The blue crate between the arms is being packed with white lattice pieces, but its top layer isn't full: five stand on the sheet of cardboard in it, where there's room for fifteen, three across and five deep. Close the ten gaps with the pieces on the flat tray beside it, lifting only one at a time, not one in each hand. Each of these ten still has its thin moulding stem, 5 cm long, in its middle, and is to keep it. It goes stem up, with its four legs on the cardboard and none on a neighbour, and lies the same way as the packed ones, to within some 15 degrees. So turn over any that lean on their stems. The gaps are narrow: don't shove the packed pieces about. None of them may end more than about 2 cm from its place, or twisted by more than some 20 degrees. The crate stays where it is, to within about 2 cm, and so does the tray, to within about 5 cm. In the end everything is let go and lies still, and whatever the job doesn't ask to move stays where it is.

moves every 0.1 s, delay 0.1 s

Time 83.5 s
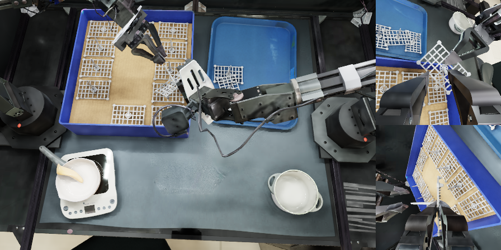C571 R493654331446564554542577451002 L486644342569559457512548587023

L501495499
L500497500
hold
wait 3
L504507493
L508514486500500498500
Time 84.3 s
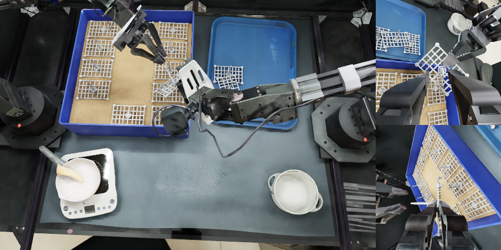C571 R492654331446564554542577451002 L486643342570558458513548587023

L510519484
L510522486
L506516493
L502511496
L500507499499500501492
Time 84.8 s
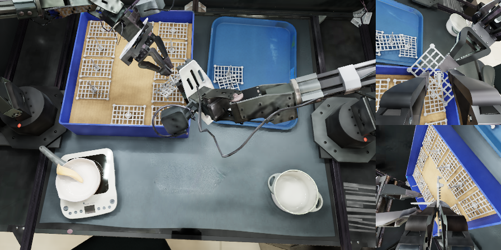C571 R492654331446564554542577451002 L490648336571556458515547587023

L499506499499500501492
L499506500499500501495
L499507500
L499505500
L499503500
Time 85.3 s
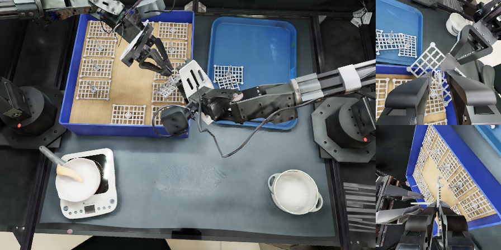C571 R492654331446564554542577451002 L490650336571556457515548587016

L500501500500500501483
L500500501500500500483
L500500501500500500494
hold
hold
